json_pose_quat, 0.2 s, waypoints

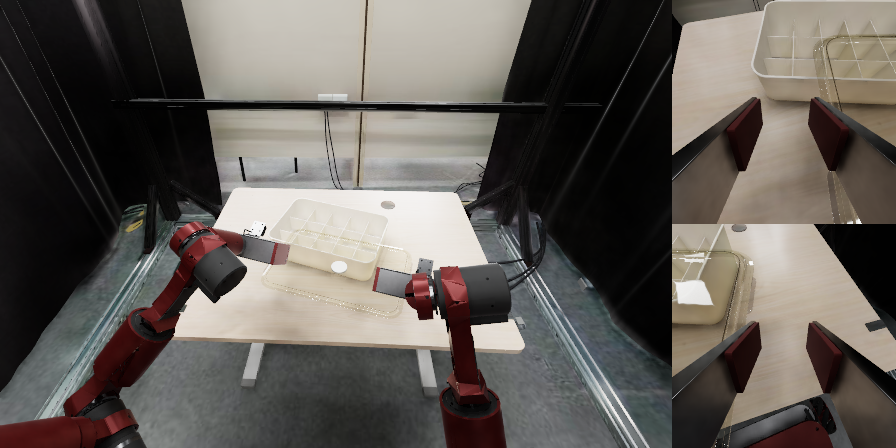R 531 -177 110, 65 -25 -72, -33 -95 3, 38. L 644 163 114, 68 -19 -71, -29 -96 -2, 38. Camera 92 2 636, 78 0 -63, 0 -100 0
{"right": {"position": [0.531, -0.177, 0.110], "rotation": [0.076, 0.914, -0.147, 0.369], "gripper": 0.038}, "left": {"position": [0.644, 0.163, 0.114], "rotation": [0.047, 0.913, -0.141, 0.380], "gripper": 0.038}}

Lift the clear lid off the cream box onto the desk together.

{"right": {"position": [0.497, -0.179, 0.110], "rotation": [0.072, 0.915, -0.146, 0.369], "gripper": 0.042}, "left": {"position": [0.604, 0.153, 0.113], "rotation": [0.050, 0.913, -0.136, 0.380], "gripper": 0.041}}
